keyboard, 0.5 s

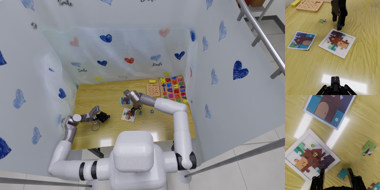R -84 1262 577, -5 100 7, 81 0 59, 51. L -300 1238 515, 79 54 29, 35 1 -94, 0. Camera 1302, -2 87 50, 100 2 0

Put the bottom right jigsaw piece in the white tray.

R> d115 f12 w2 k3 q10 l2
